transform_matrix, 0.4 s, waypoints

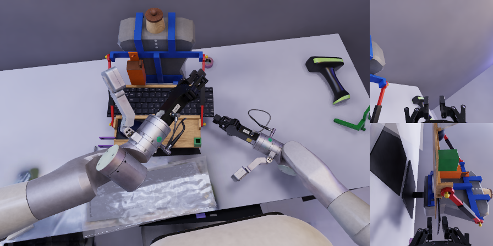R 422 -148 95, 68 73 0, -1 1 100, 17. L 430 -67 363, 67 -74 3, -49 -42 76, 19. Camera 124 29 848, 38 -9 -92, -22 -98 0
right matrix: -0.730 -0.011 0.683 0.422 0.683 0.009 0.730 -0.148 -0.014 1.000 0.001 0.095; gripper: 0.017
left matrix: 0.551 -0.495 0.673 0.430 0.530 -0.415 -0.739 -0.067 0.645 0.764 0.034 0.363; gripper: 0.019

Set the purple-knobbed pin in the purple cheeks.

right matrix: -0.729 -0.016 0.685 0.423 0.685 0.004 0.729 -0.150 -0.015 1.000 0.008 0.098; gripper: 0.019
left matrix: 0.578 -0.472 0.666 0.436 0.491 -0.452 -0.745 -0.055 0.652 0.757 -0.029 0.349; gripper: 0.037
